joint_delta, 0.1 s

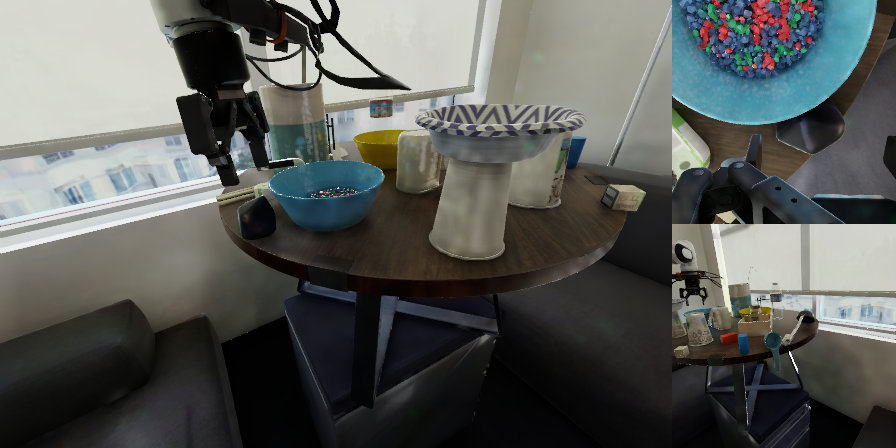R joints 44 33 -14 -70 7 96 -13, 568 391 86, -10 -5 -99, -70 71 3, 88. Camera 193 490 196, 75 -47 -47, -56 -82 -7

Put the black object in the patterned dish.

R500528498540487480501500
